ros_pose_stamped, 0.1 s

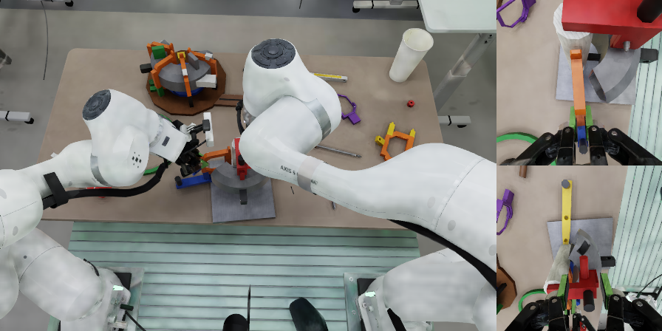R 273 -30 224, 0 1 -100, -99 -11 0, 40. L 296 116 129, 11 -48 -87, -97 -24 1, 13. Camera -150 0 1036, 44 0 -90, 2 -100 1
right_pose: {position: {x: 0.2726, y: -0.0303, z: 0.2240}, orientation: {x: -0.746, y: 0.666, z: 0.004, w: 0.004}}
right_gripper: {position: 0.0402}
left_pose: {position: {x: 0.2964, y: 0.1164, z: 0.1287}, orientation: {x: 0.763, y: -0.595, z: 0.194, w: 0.160}}
left_gripper: {position: 0.0133}

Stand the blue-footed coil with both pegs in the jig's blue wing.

right_pose: {position: {x: 0.2724, y: -0.0302, z: 0.2241}, orientation: {x: -0.746, y: 0.666, z: 0.005, w: 0.004}}
right_gripper: {position: 0.0404}
left_pose: {position: {x: 0.2962, y: 0.1164, z: 0.1243}, orientation: {x: 0.763, y: -0.595, z: 0.195, w: 0.159}}
left_gripper: {position: 0.0006}
